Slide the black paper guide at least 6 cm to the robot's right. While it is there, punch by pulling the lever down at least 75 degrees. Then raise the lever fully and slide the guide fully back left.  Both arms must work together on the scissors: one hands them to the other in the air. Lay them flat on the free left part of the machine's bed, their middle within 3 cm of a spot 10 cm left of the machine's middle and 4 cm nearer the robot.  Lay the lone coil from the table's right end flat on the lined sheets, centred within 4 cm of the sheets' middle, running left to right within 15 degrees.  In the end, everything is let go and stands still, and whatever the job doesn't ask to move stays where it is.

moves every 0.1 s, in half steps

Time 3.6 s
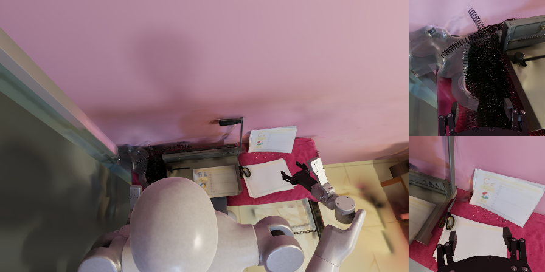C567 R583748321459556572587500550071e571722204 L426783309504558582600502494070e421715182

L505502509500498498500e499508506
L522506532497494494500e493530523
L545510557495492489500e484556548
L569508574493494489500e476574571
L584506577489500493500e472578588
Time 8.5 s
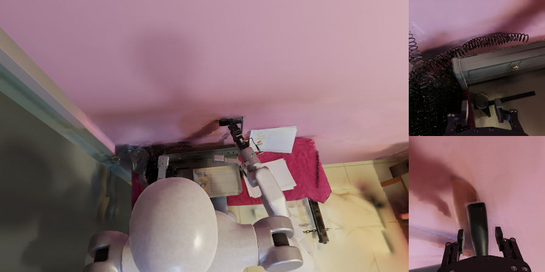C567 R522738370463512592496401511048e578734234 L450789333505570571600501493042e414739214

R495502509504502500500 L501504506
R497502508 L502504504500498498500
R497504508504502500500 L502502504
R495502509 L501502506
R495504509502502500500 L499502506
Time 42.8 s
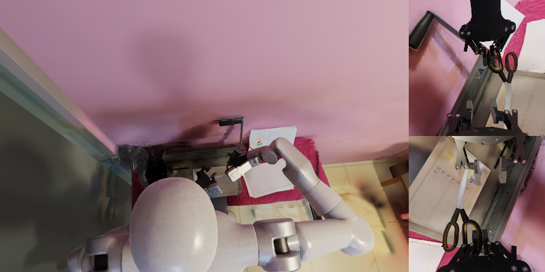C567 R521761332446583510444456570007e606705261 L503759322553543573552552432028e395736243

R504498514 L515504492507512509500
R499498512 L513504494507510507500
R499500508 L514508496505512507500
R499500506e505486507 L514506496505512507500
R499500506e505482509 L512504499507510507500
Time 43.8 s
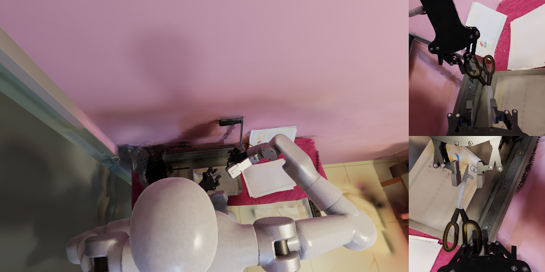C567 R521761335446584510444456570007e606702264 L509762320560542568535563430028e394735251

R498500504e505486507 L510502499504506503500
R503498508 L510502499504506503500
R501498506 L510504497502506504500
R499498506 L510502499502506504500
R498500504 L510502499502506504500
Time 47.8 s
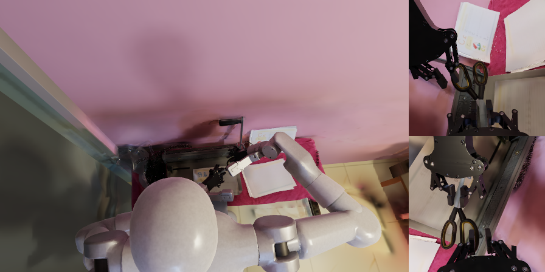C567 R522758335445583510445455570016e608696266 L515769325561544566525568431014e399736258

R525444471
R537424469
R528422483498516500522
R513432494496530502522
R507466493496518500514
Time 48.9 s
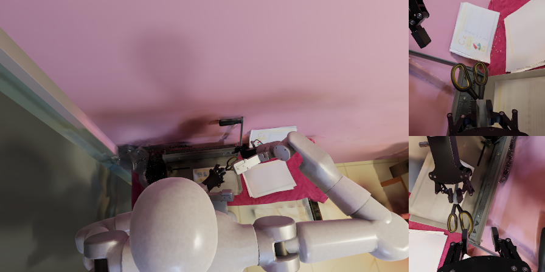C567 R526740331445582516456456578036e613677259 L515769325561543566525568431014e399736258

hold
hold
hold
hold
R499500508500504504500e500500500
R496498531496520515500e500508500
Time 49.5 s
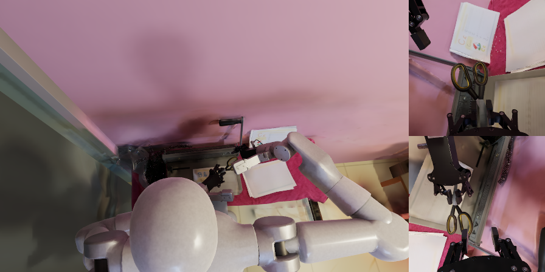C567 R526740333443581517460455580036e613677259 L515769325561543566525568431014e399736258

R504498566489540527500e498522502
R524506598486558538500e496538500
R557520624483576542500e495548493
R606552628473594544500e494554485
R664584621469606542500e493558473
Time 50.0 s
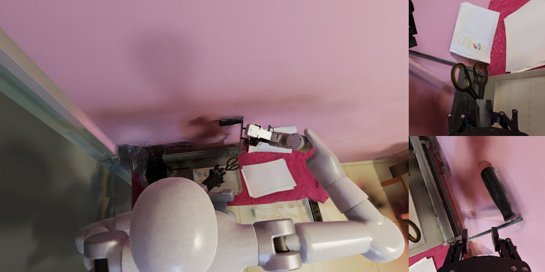C567 R541744362438562548535466588036e612687257 L515769325561543566525568431014e399736258

R722624588466614534500e491556459
R768662531461618527500e490552449
R789682459456616519500e489542439
R675618449471566508500e494524463
R665612414470560506500e491518461
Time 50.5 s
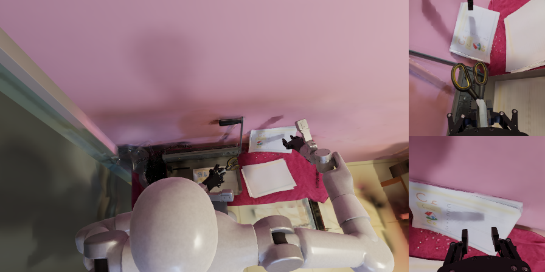C567 R599776365481572567595497531036e610697246 L515769325561543566525568431014e399736258

R713624374464580506500e490518451
R648598394472552501500e492512465
R610574394478542501500e494506468
R617564385478548501500e494504468
R594556394480536498500e495502472
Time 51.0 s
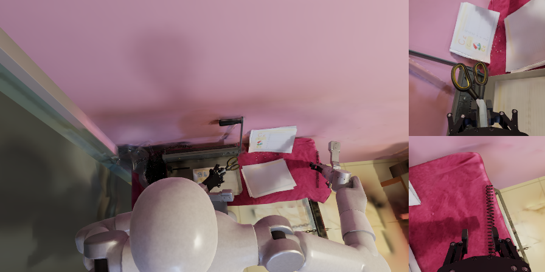C567 R635798337509585551598501482036e608699238 L515769325561543566525568431014e399736258

R537522453492512499500e497500488
R509504489
hold
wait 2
L498498498498496496490e501502492
L491496495490488485490e501506472
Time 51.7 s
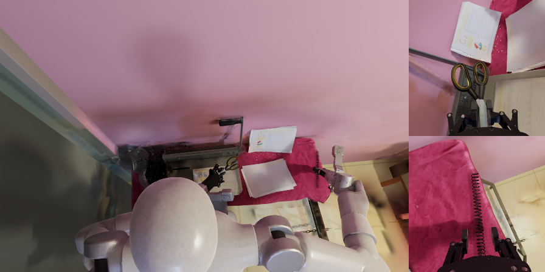C567 R638799333510586549598500479036e608699236 L515769325561543567529566431014e399736256

L481496490481478472490e498510446
L460500489471466463490e495510424
L436508489465454458490e495506406
L412520488463444458490e494500396
L389536481459438463490e493490392
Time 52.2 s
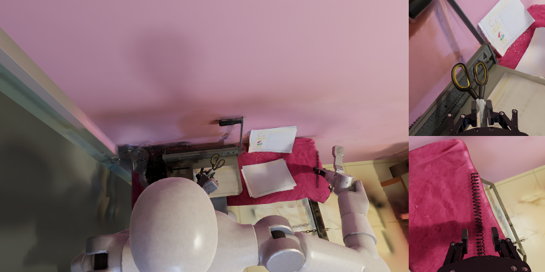C567 R638799333510586549598500479036e608699236 L499770324547543577574529439014e398737236

L376550471458436471490e493482394
L372556461461438478490e495476404
L386556453466446484490e494472418
L408548455475460489490e495474438
L446530468483476494490e495482462
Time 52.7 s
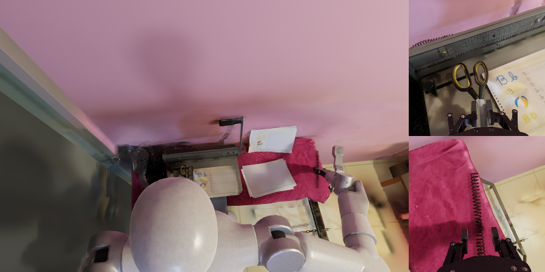C567 R638799333510586549598500479036e608699236 L471783315518560578597502476014e397732216

L478512484492490499490e500494486
L498500498
hold
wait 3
R500506502 L501504506
R500510504 L501508510
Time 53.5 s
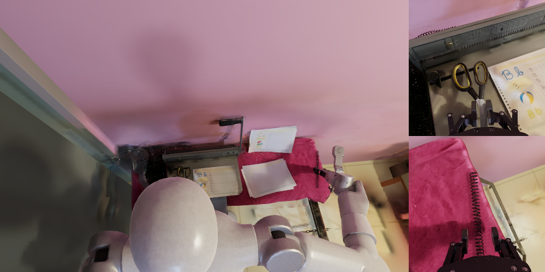C567 R638800333510587549598500479036e608700237 L470784314516562577598501479014e397732215

R499510506 L502512514
R499508508500498500500 L502510514
R499508508 L501508512
R499506508502496500500 L501508510
R499504508 L501508510
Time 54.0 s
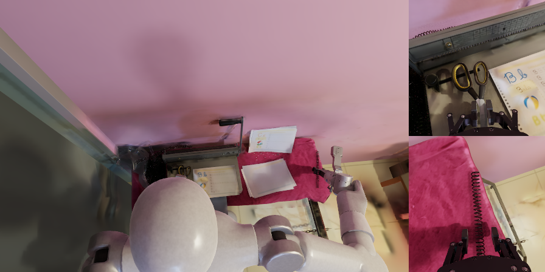C567 R638802334509587549598500481036e608701238 L470786317516562577598501479014e399733217

R501506506 L501506510
R499504508 L501506508
R499504506 L501506508
R499504506 L501506508
R498506504 L503506508
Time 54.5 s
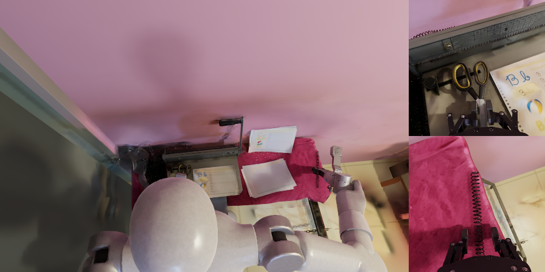C567 R638804335509587549598500481036e607702239 L470788319516562577598501479014e399734218

R497506506500498500500 L503506508
R497504504 L501504506
R499502506 L500504502
R501504506 L500506500
R499506508 L500510500
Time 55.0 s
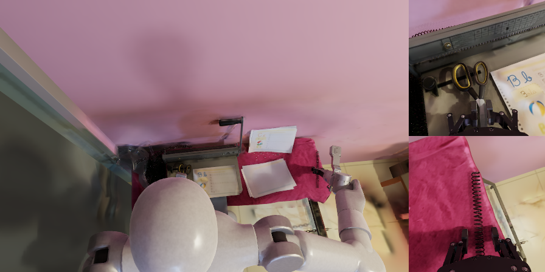C567 R638805335509587549598500482036e607703240 L470789319516562577598501479014e400735218

R499508508 L502510500
R499506508 L502508502
R499502506502500500470 L502504502502502500516
R496502502500500500470 L502500500502502500516
R498502500500498500480 L502502498500500500513
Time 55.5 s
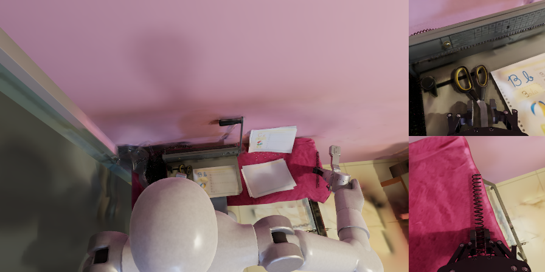C567 R638806336509587549598500482012e607704241 L470790320516561577598501479027e400735219

R498500502500498500495
R498500502500500500495
R500498500500500500495
R500500500
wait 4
R500478500 L499476494
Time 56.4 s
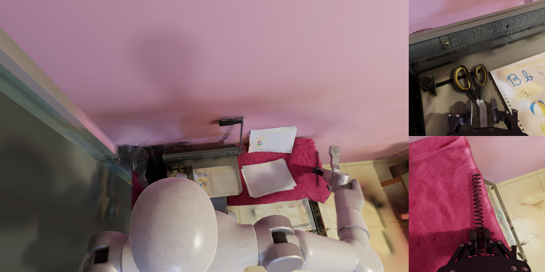C567 R638806336509587549598500482012e607703241 L470790319516562577598501479029e399734218

R500456500 L497454488
R504444485500484498490 L482444470
R504446465500468498490 L467444456
R506450453498462498490 L462444448
R506454449496462498490 L464442448
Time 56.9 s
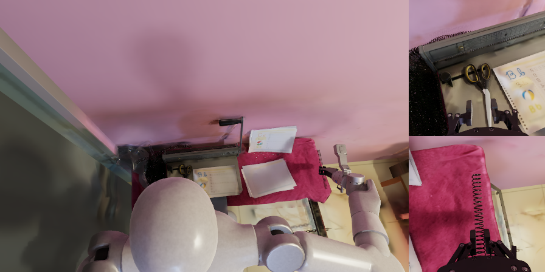C567 R638791332497586552600501505012e611691237 L464776310516561578598501479029e392727212

R508476465496478497490 L478468468
R506498483496496498490 L495492489
R500502496
hold
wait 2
R494500503502496500490e500502500
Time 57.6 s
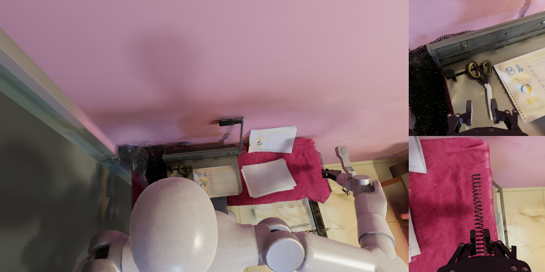C567 R638789329494586550599500511012e611687236 L463773308516561577598501479029e388723210

R475502511504488500490e498508500
R448506518506476501490e496516502
R417508528509462505490e495526507
R395510531509452507490e493532511
R375506531511444507490e492536515
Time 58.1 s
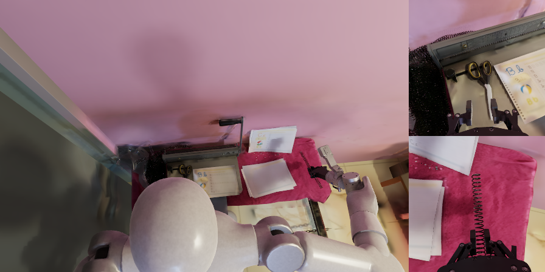C567 R620792333476584549591501542012e611692238 L463773308516561577598501479029e388723210

R360506525511436507490e492540519
R355508513509430505490e491542525
R359506503506426503490e489542529
R370504491506424501490e488538534
R389506485504426498490e488534538
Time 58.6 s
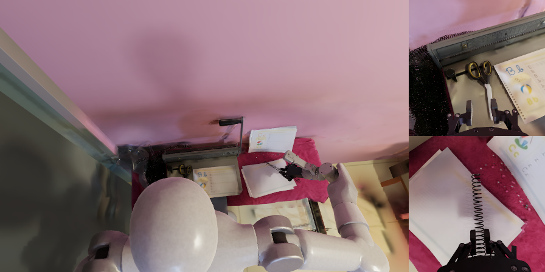C567 R585796329449582524543501590012e608701244 L463773308516561577598501479029e388723210

R411506480501430494490e488530538
R434502484501438492490e488526536
R454502487501450492490e492518531
R471502493501462494490e493512525
R484500498502478496490e496508515
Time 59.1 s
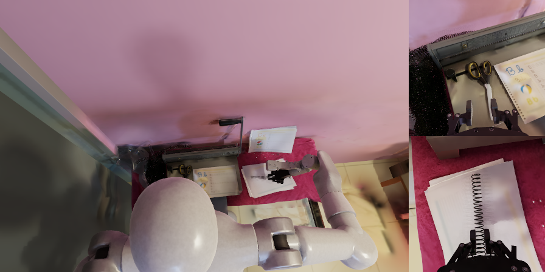C567 R573798324450586498498501600012e606706252 L463773308516561577598501479029e388723210

R493498505502492498490e498504504
R496498502
hold
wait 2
R498512500
R498524500
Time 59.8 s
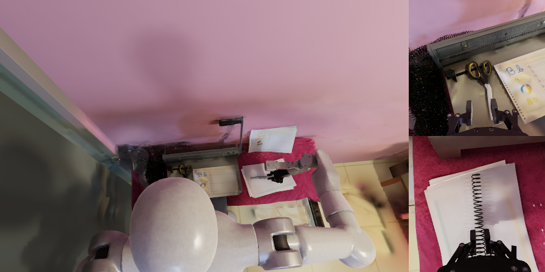C567 R572799324451587497495500600012e606707253 L463773308516561577598501479029e388723210

R498530500
R498524502e502494514
R500518502e506486515
R510506503502500498524
R505500505502502500524
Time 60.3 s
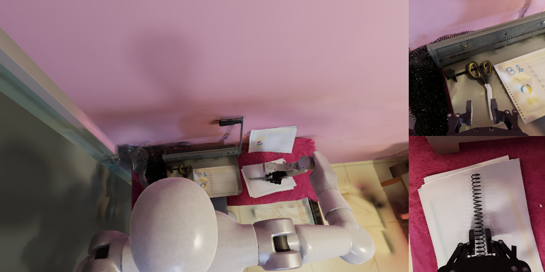C567 R572804324450587498496500600023e605707255 L463773308516561577598501479029e388723210

R502500502500500500519
R502500500500500500505
hold
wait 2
R506474499
R510450501
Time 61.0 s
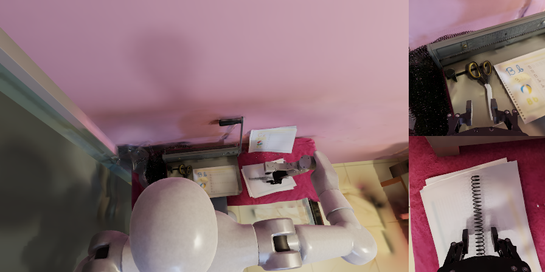C567 R572801324450586498496500600035e606705255 L463773308516561577598501479029e388723210

R529428503
R542416499
R534448498e521438506
R516486496e509470507
R502502496
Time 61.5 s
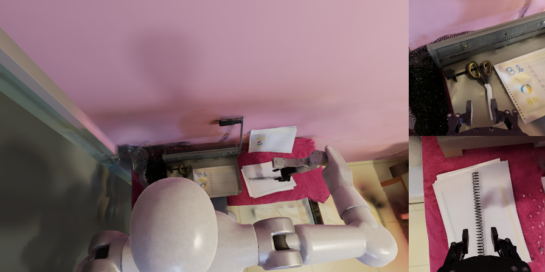C567 R578789324450587498496500600035e611693255 L463773308516561577598501479029e388723210

hold
hold
hold
hold
hold
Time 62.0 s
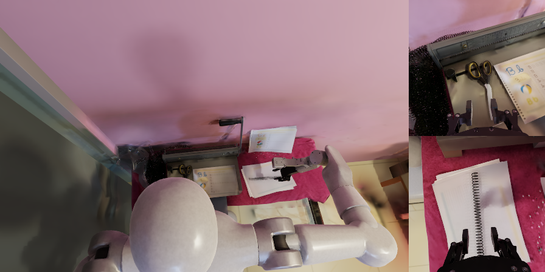C567 R578789324450587498496500600035e611693255 L463773308516561577598501479029e388723210

hold
hold
hold
hold
hold
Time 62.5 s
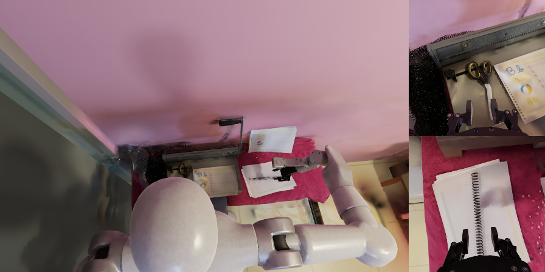C567 R578789324450587498496500600035e611693255 L463773308516561577598501479029e388723210

hold
hold
hold
hold
hold
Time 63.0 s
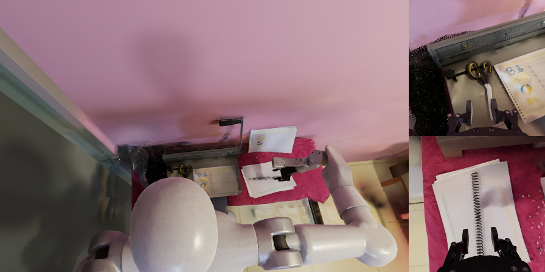C567 R578789324450587498496500600035e611693255 L463773308516561577598501479029e388723210

done
